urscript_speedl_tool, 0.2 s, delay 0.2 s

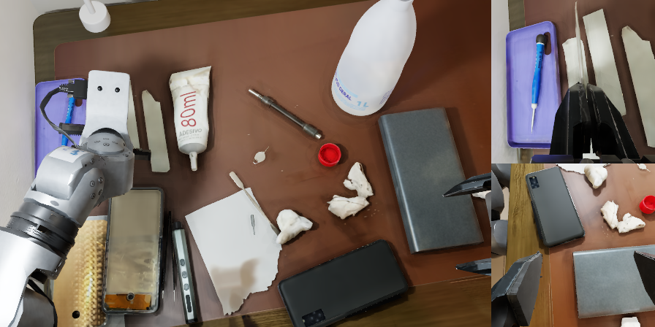R 249 600 120, -70 71 -3, -6 -3 100, 79. L -190 665 276, -22 77 60, 97 26 3, 3. Camera 712, 0 95 32, 100 0 0

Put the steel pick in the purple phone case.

speedl(in_tool([0.000, 0.000, 0.000, 0.00, 0.00, 0.00]), a=5) # right
rq_move(0) # right
speedl(in_tool([-0.057, -0.014, 0.059, 0.14, -0.07, 0.03]), a=5) # left
rq_move(255) # left
